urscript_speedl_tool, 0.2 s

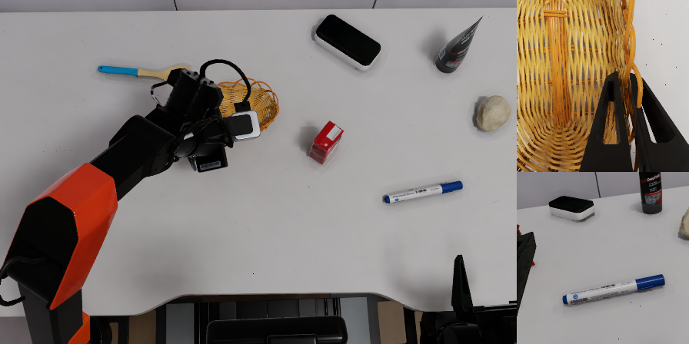R 334 746 97, -6 -11 99, 98 18 8, 94. L -52 845 322, 43 85 31, 19 25 -95, 6. Camera 909, 0 96 30, 100 0 0

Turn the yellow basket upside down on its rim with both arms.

speedl(in_tool([0.139, -0.078, 0.098, 0.31, -0.06, 0.78]), a=5) # right
rq_move(0) # right
speedl(in_tool([0.083, -0.059, -0.152, -0.09, 0.16, -0.67]), a=5) # left
rq_move(255) # left
